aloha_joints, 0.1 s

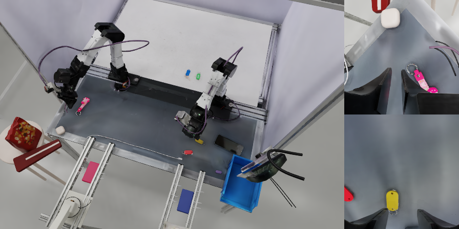R joints 165 92 58 -58 6 86, -255 -255 52, 6 9 -99, 98 -20 4, 43. L joints 148 81 50 -12 -5 19, -333 477 122, -67 31 -68, 63 71 -30, 15. Camera -797 -288 1351, 42 14 -89, 30 -95 -1
[2.587, 1.412, 0.869, -0.207, -0.084, 0.334, 0.17, 2.873, 1.611, 1.016, -1.007, 0.101, 1.508, 0.51]

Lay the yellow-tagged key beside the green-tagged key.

[2.587, 1.412, 0.869, -0.207, -0.084, 0.334, 0.19, 2.904, 1.646, 1.037, -0.969, 0.076, 1.547, 0.51]
